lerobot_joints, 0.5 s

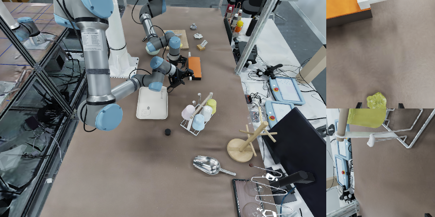R joints 35 -84 106 -41 75 -209, 548 -298 171, 72 24 -65, -67 0 -74, 87. L joints -25 -156 -60 -98 -107 302, 435 -102 31, 0 0 -100, -25 -97 1, 53. Camera 413 -1138 1000, -3 58 -81, 100 6 0
{"right_j1.pos": 34.6, "right_j2.pos": -83.6, "right_j3.pos": 106.0, "right_j4.pos": -40.9, "right_j5.pos": 75.1, "right_j6.pos": -209.5, "right_grip.pos": 99, "left_j1.pos": -25.1, "left_j2.pos": -156.3, "left_j3.pos": -59.7, "left_j4.pos": -97.9, "left_j5.pos": -107.1, "left_j6.pos": 302.2, "left_grip.pos": 61}

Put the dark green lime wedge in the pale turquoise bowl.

{"right_j1.pos": 34.6, "right_j2.pos": -83.6, "right_j3.pos": 106.0, "right_j4.pos": -40.9, "right_j5.pos": 75.1, "right_j6.pos": -209.5, "right_grip.pos": 100, "left_j1.pos": -25.4, "left_j2.pos": -155.9, "left_j3.pos": -59.7, "left_j4.pos": -98.2, "left_j5.pos": -107.2, "left_j6.pos": 302.5, "left_grip.pos": 62}
